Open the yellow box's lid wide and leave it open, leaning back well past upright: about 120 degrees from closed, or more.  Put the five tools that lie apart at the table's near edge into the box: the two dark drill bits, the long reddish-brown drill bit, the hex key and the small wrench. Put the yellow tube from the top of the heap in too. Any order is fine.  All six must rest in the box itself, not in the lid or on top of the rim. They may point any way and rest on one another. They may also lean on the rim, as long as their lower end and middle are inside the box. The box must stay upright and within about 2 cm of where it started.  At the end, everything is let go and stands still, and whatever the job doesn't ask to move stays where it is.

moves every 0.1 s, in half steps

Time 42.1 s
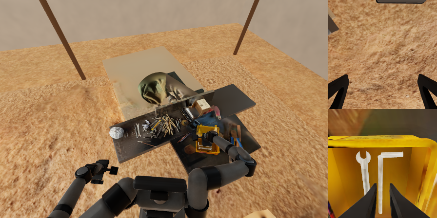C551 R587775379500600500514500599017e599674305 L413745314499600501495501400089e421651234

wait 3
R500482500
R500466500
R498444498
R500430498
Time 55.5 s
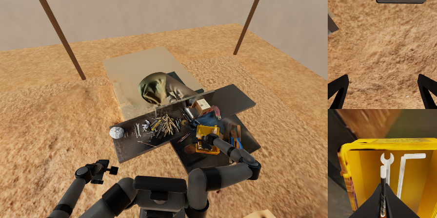C551 R585774372500600499514501599005e601672301 L413745314499600501495501400089e421651234

R501510510
R496506506502500500514
R498500504502500500513
R498498506502500500510
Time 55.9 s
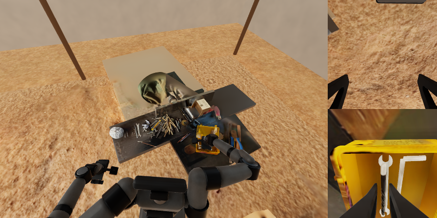C551 R585775372500600499514501599016e601673302 L413745314499600501495501400089e421651234

R498498506
R498498506
R498498506
R498498504
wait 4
R500482502
R500464502
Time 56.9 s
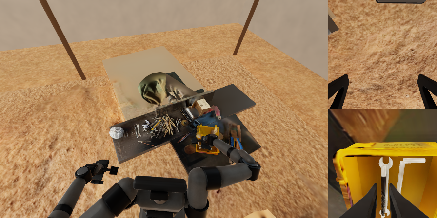C551 R584775372499600500514501599016e601673301 L413745314499600501495501400089e421651234

R502444500
R506430502
R487438509500494498500
R465452514500486498500
